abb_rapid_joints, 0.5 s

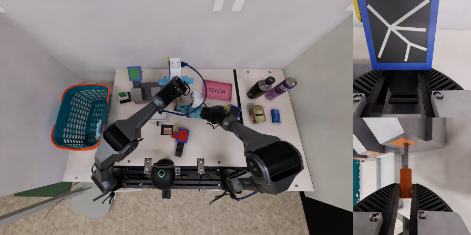R joints 19 104 -49 90 33 -51, 342 -23 50, 32 70 -64, 3 -69 -73, 16. L joints -44 129 -117 33 56 -56, 497 -12 112, 64 3 -77, 3 -100 -1, 36. Camera 111 -27 698, 28 1 -96, 1 -100 -1
T_ROB_R: MoveAbsJ [18.9,104.0,-49.0,90.4,33.2,-50.7], vmax, fine, tool0;
T_ROB_R: g_MoveTo 15.6;
T_ROB_L: MoveAbsJ [-43.9,129.4,-116.6,33.1,56.5,-56.0], vmax, fine, tool0;
T_ROB_L: g_MoveTo 35.9;

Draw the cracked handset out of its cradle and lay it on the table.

T_ROB_R: MoveAbsJ [19.2,103.3,-47.7,90.2,34.0,-50.9], vmax, fine, tool0;
T_ROB_R: g_MoveTo 0.0;
T_ROB_L: MoveAbsJ [-44.1,128.8,-115.7,34.4,55.4,-57.3], vmax, fine, tool0;
T_ROB_L: g_MoveTo 0.0;
